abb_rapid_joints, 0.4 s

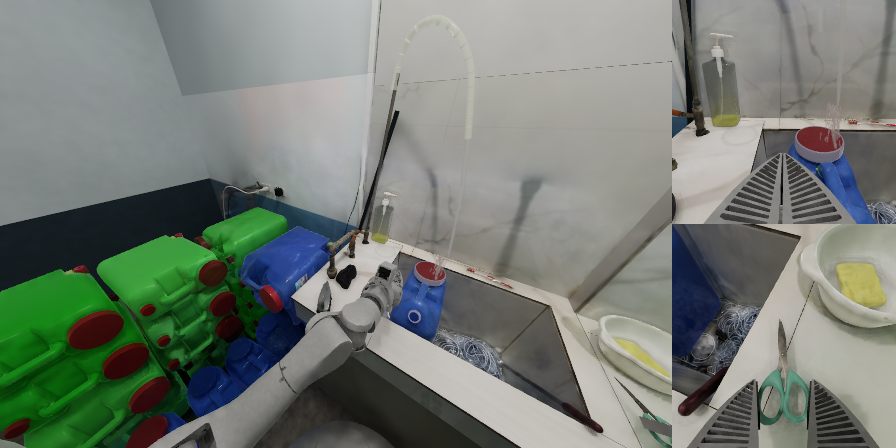R joints -103 -26 70 -115 12 -61 56, 178 -686 61, 48 -11 -87, -21 -98 1, 56. L joints 44 13 49 -117 -22 37 23, 548 -194 143, 78 -54 -31, -57 -82 0, 0. Base. Camera 49 24 637, 87 0 -50, 0 -100 0
T_ROB_R: MoveAbsJ [-103.2,-26.3,70.4,-114.8,11.6,-61.0,56.4], vmax, fine, tool0;
T_ROB_R: g_MoveTo 55.7;
T_ROB_L: MoveAbsJ [43.8,13.2,48.6,-116.8,-21.7,37.3,22.7], vmax, fine, tool0;
T_ROB_L: g_MoveTo 0.0;
Set_base [0.0,0.0,0.0];

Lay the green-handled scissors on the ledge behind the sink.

T_ROB_R: MoveAbsJ [-103.3,-26.4,70.6,-114.9,11.9,-61.2,56.6], vmax, fine, tool0;
T_ROB_R: g_MoveTo 39.9;
